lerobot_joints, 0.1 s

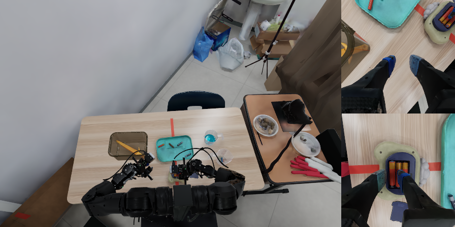R joints 28 34 -72 91 27 29 -40, 193 -8 56, 0 47 -88, 100 -2 -1, 17. L joints -11 -70 48 112 -50 -9 34, 232 151 129, 34 -41 -85, -76 -65 0, 24. Camera -109 45 1244, 53 -2 -85, -4 -100 0
{"right_j1.pos": 28.4, "right_j2.pos": 33.6, "right_j3.pos": -71.6, "right_j4.pos": 90.9, "right_j5.pos": 27.3, "right_j6.pos": 29.2, "right_j7.pos": -40.5, "right_grip.pos": 18, "left_j1.pos": -11.1, "left_j2.pos": -69.8, "left_j3.pos": 47.9, "left_j4.pos": 111.7, "left_j5.pos": -49.8, "left_j6.pos": -8.8, "left_j7.pos": 34.1, "left_grip.pos": 25}

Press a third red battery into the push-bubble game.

{"right_j1.pos": 28.8, "right_j2.pos": 34.9, "right_j3.pos": -70.8, "right_j4.pos": 93.6, "right_j5.pos": 28.9, "right_j6.pos": 28.9, "right_j7.pos": -42.6, "right_grip.pos": 17, "left_j1.pos": -11.1, "left_j2.pos": -69.8, "left_j3.pos": 47.9, "left_j4.pos": 111.7, "left_j5.pos": -49.8, "left_j6.pos": -8.8, "left_j7.pos": 34.1, "left_grip.pos": 26}
